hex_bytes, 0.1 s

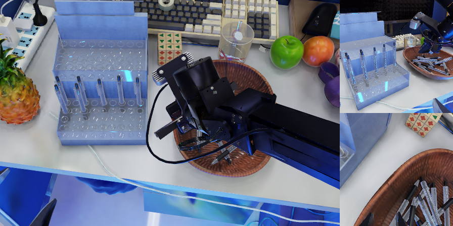R 56 607 417, -18 75 64, 83 -23 51, 20. L -195 539 211, 52 2 85, 85 1 -52, 88. Camera 724, 3 83 55, 100 -4 0

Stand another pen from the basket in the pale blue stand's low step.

7C38647F984C76E791C27800800800800800800000
